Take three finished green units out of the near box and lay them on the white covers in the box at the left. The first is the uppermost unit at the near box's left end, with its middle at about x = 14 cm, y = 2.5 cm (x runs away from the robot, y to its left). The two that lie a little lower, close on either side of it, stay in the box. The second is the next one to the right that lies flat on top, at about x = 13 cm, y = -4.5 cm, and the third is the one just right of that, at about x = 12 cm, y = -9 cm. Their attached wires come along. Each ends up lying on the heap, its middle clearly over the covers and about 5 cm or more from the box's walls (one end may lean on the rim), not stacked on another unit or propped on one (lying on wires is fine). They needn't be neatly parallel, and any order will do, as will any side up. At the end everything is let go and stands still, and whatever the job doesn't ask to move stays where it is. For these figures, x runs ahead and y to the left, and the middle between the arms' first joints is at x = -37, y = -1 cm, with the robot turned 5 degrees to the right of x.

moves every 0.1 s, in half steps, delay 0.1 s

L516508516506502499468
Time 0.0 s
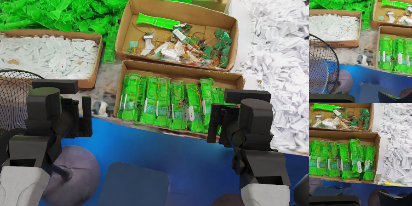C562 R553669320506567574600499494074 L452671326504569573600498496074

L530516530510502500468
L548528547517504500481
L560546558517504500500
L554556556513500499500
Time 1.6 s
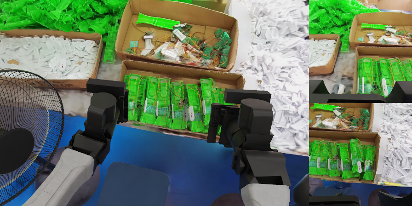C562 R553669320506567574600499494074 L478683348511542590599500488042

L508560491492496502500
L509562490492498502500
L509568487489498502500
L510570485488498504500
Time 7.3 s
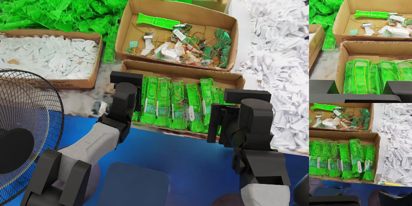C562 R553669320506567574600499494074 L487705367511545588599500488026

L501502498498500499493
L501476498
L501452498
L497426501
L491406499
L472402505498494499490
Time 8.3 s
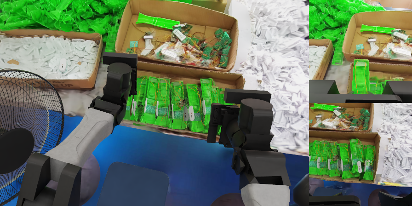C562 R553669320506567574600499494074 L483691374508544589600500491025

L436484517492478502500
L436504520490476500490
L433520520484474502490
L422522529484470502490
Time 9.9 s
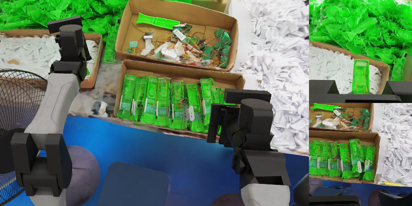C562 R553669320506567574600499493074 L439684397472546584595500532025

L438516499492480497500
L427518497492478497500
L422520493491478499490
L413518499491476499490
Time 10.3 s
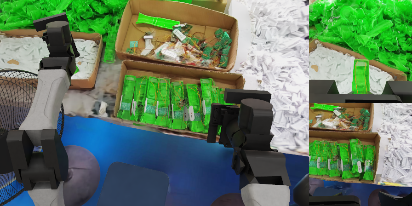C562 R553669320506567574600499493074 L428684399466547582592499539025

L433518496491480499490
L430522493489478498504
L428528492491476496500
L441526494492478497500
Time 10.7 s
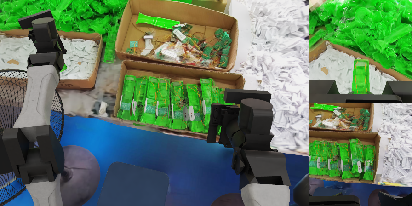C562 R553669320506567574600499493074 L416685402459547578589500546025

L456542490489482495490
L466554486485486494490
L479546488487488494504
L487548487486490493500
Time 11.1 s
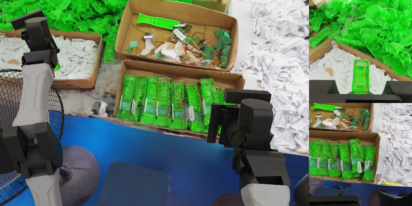C562 R553669320506567574600499493074 L409689403456549575586499551025

L494546484486490493500
L496540488487490494490
L497536486489490495490
L496534485491492496490
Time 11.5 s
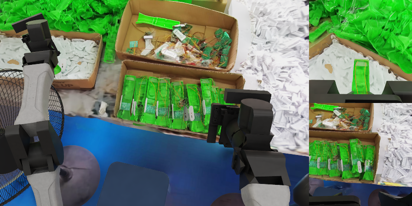C562 R553669320506567574600499493074 L408694403456552573585500552025

L494532484491492496504
L494532484491490496500
L496538485491490496500
L495542487489490495490
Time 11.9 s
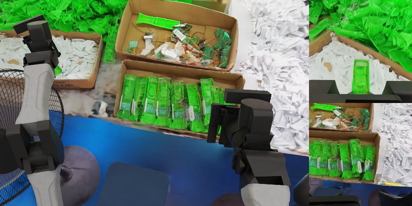C562 R553669320506567574600499493074 L409696403456554572585500553025

L493534486491490496490
L493524486492492497490
L494514484494492498504
L494510484494492498500
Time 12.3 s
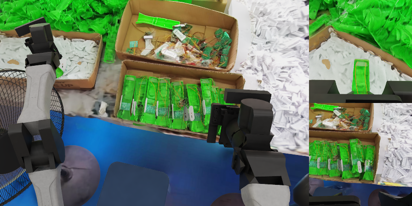C562 R553669320506567574600499493074 L409700403456556571585500553025

L494512484494492498500
L494510484494492498490
L493510486494492498490
L496508488496494499490
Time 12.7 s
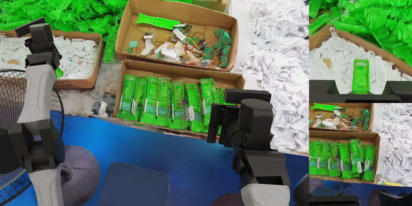C562 R553669320506567574600499493074 L408700403455556569584500555025

L496506492497496501504
L498502496
hold
L501502498498502499490
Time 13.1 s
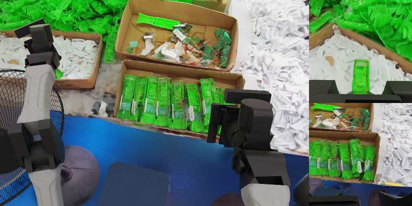C562 R553669320506567574600499493074 L408701402453557568582500557025

hold
hold
L502500501500502500504
hold
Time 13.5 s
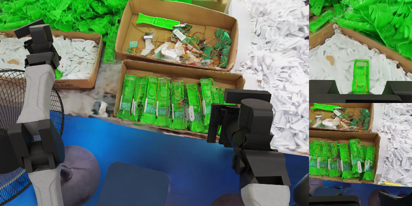C562 R553669320506567574600499493074 L407701401453558567582501557025

L503500502
L503500502500502500517
L503500502500502500517
L503500502500502500513
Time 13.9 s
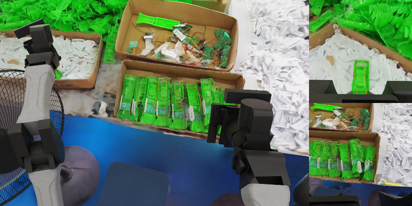C562 R553669320506567574600499493074 L407701401453558567582501557037

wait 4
L503476499503500502500
L505454496507500504500
L507430493510500507500
L508404491513500509500
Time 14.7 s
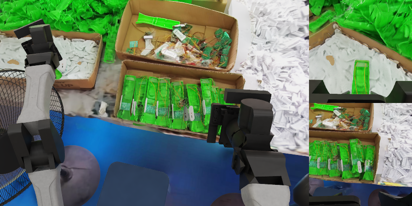C562 R553669320506567574600499493074 L407701401453558567582501557042

L529386486518508510500
L552372484520516509500
L577380482520522509500
L597394493524528507500
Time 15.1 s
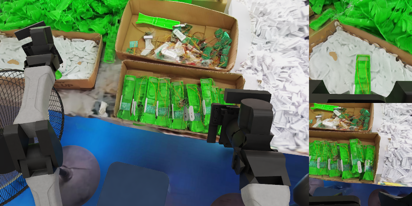C562 R553669320506567574600499493074 L410698396454559566584503555042

L604414493523532506500
L577432501519524503500
L570434499519524503500
L572432498519524503500
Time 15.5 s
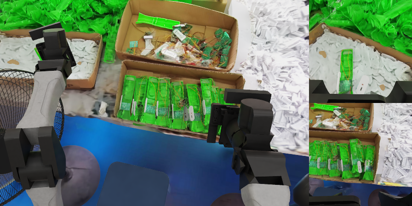C562 R553669320506567574600499493074 L424694393463557573590502544042

L583430484518528502500
L571422495519524503500
L578420495521526502500
L579424491521526502500
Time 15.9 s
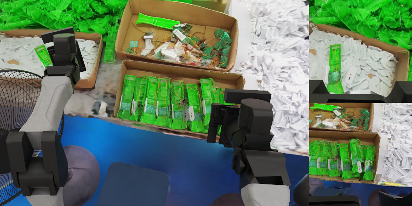C562 R553669320506567574600499493074 L433695389470558576594502535042

L586432476519528501500
L568436485518522502500
L573436484519522501500
L576436481519522501500
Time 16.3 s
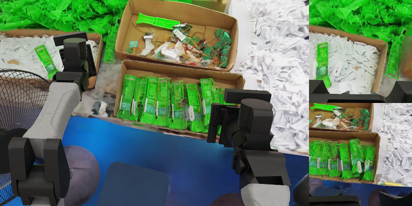C562 R553669320506567574600499493074 L445693386480557580597502524042

L583440467516524501500
L566438477517520500500
L569438477517518500500
L567442473517514500500
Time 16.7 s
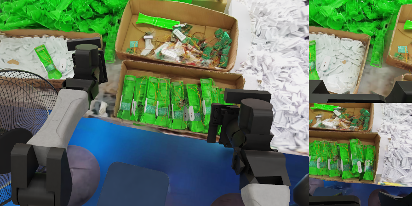C562 R553669320506567574600499493074 L456692380488557581599501514042

L576448459514514500500
L561448471514510500500
L560448468516508498500
L555450465516506498500
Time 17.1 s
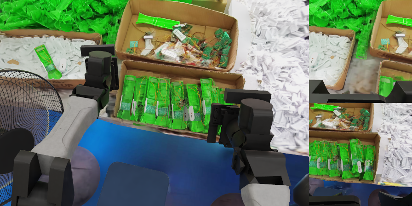C562 R553669320506567574600499493074 L467692374495558582600501506042

L560454451514506497500
L548452465514504497500
L552452465515502496500
L552454463515500496500
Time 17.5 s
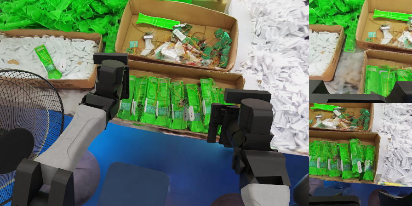C562 R553669320506567574600499493074 L476692367500558581600502499042

L558460450514502497500
L548458465513502495500
L548456465513502495500
L549456463514500493500
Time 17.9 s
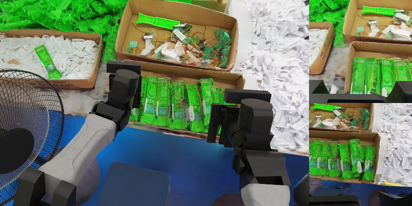C562 R553669320506567574600499493074 L485693360503559581600503494042

L558462450513500495500
L547462462513500495500
L552466463512502493500
L547472462512500493500
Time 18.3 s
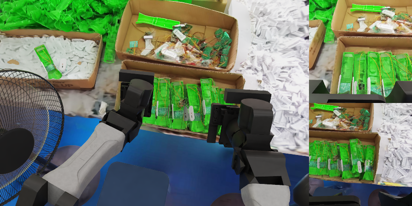C562 R553669320506567574600499493074 L494693353507559581599503489042

L545474463512500493500
L547484466512500493500
L543486476513496492500
L532488485514494490500
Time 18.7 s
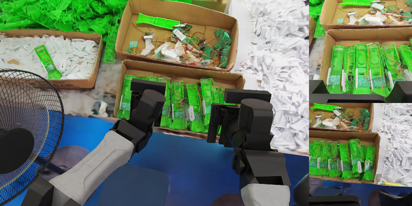C562 R553669320506567574600499493074 L501696346509560579599503486042

L524488492514492490500
L517482500513492492500
L515484503513492492500
L514488505513492492500
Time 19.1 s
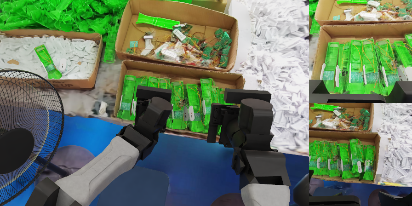C562 R553669320506567574600499493074 L504698343510559580599503486042

L512496503512494493500
L513500502511494495500
L513504502508496496500
L515504503508496496500
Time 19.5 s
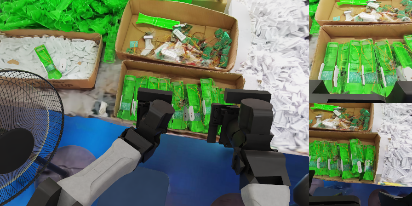C562 R553669320506567574600499493074 L506698343510557581599502487042

L513508502508496496500
L511508502505494496500
L508506503505494496500
L507500504505496496500
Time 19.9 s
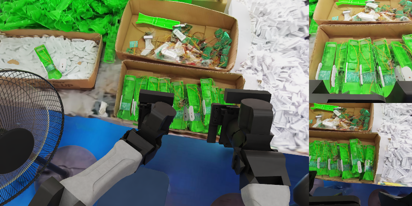C562 R553669320506567574600499493074 L507699343510557582599502487042

L507496504507496497500
L507496504507496497500
L505496503507496497500
L503498502504496498500
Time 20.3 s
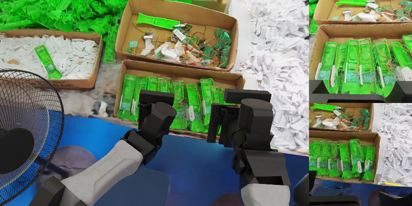C562 R553669320506567574600499493074 L507699343510556582599501487042

hold
hold
hold
hold
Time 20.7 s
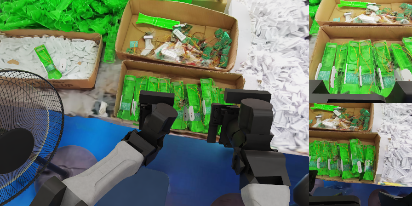C562 R553669320506567574600499493074 L507699343509554583599501489042

hold
hold
L511504512500498500500
L520506523500494500500
L530506535500490500500
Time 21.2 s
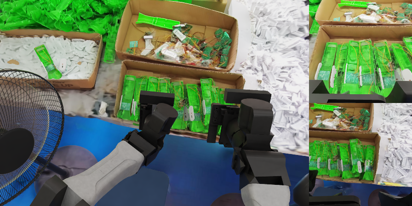C562 R553669320506567574600499493074 L508701344508555583599501490042

L535492545504488498500
L524478533505490496500
L512486522504492498500
L504502515
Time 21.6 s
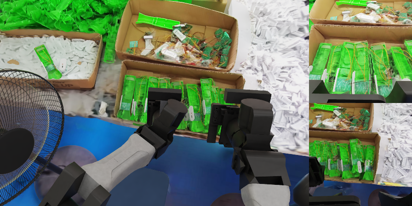C562 R553669320506567574600499493074 L512703349505554584600501494042

L504504512
L507506512
L508496513
L510494514
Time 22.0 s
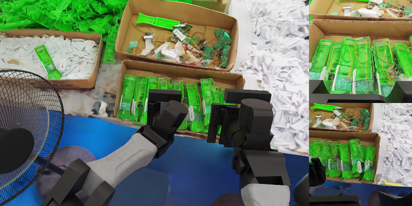C562 R553669320506567574600499493074 L512707349502556583600502496042

L510494514
L508498513
L507500512
L507504512
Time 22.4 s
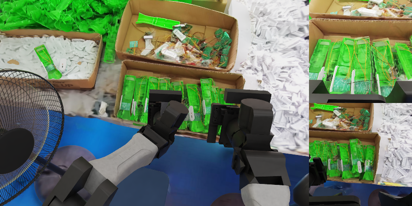C562 R553669320506567574600499493074 L512708350502555583600502496042

L506504509
L503502507
L502498504
L502496504
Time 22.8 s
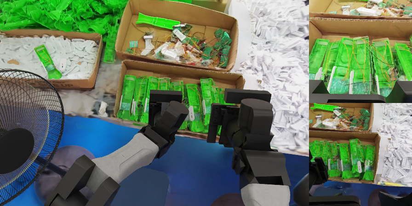C562 R553669320506567574600499493074 L513709350503555584600501496042

hold
hold
L501498503500500500476
L501498503500500500476
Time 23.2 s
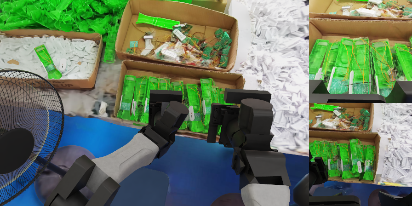C562 R553669320506567574600499493074 L513709351503554584600501496036

L501498503500500500488
L501498503500500500494
L501498503500500500494
L501498503500500500494
L496476502500500500504
L492452502
L486426503
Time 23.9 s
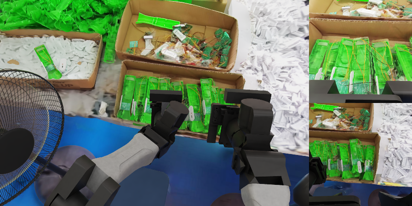C562 R553669320506567574600499493074 L513709351503554584600501496025

L479402505
L463390511501498498500
L444382518
L425400529502494497500
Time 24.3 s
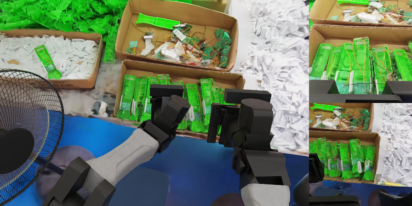C562 R553669320506567574600499493074 L513704351501556583600502497025

L413422533499494497500
L414444531497496501500
L418454529497498501500
L422450529497500501500
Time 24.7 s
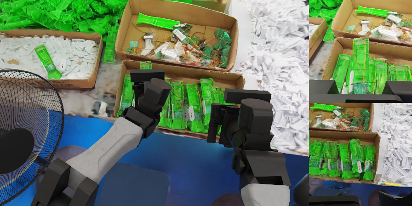C562 R553669320506567574600499493074 L498696359494556583600501506025

L424446533501500498500
L450448524
L448454523501502498490
L444458525500502500504
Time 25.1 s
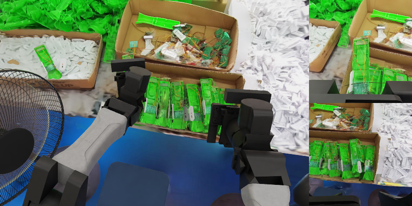C562 R553669320506567574600499493074 L487694365490557582599500511025

L434458533500502500500
L449466526
L440478525496500502500
L437490525492500504500
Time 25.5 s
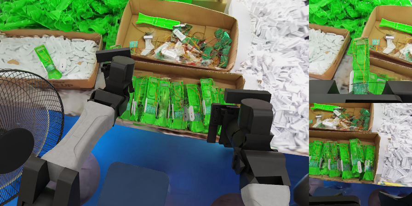C562 R553669320506567574600499493074 L476688370488555583599498516025

L430492532491500503500
L452494521492504502500
L442494521492500502500
L440492525491500503500
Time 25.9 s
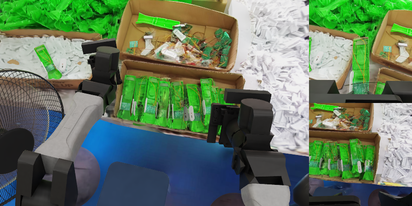C562 R553669320506567574600499493074 L466687376484556581598499520025

L430492535492498502500
L451494522492502502500
L444500522492498502500
L444502530489498502500
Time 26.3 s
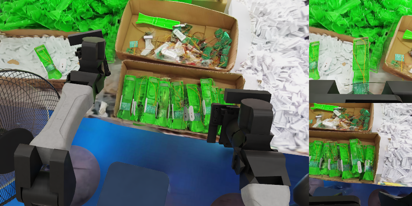C562 R553669320506567574600499493074 L456686382480557580597498525025

L436504544490496500500
L458504527490500500500
L450512524489496502500
L448516527487492501500
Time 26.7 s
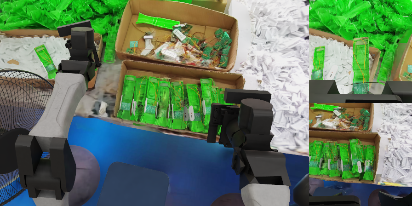C562 R553669320506567574600499493074 L449687390477557579596498529025

L449514536488490499500
L459528525486492500500
L463540509482492498500
L475534498482494498500
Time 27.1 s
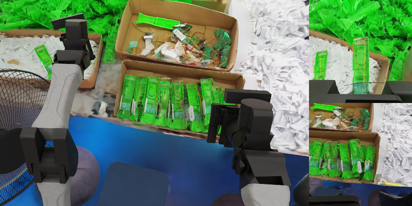C562 R553669320506567574600499493074 L442689398473560576594499534025

L485536490483496496500
L490534486486496495500
L492530487488496497500
L491524492491496496500
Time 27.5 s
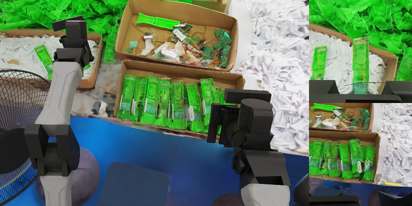C562 R553669320506567574600499493074 L441695398473564572593500536025

L490522493492496497500
L491518492492496497500
L490514493492498497500
L490514493492498497500
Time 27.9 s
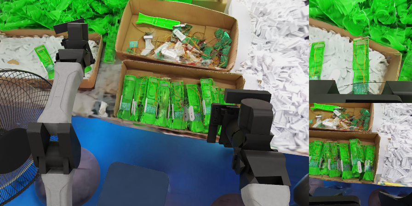C562 R553669320506567574600499493074 L441699398472566569593501536025

L490516493493496496500
L490512491495498497500
L490508491
L490504491
